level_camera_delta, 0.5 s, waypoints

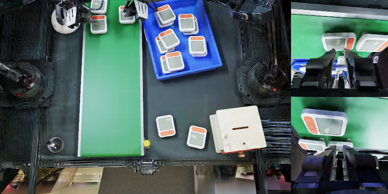R -73 872 558, -66 75 -9, 13 0 -99, 11. L -215 879 538, 55 84 6, -10 0 100, 13. Camera 989, 0 97 24, 100 0 0

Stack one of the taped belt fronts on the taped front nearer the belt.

R441540487501505500499 L472534496499503499501
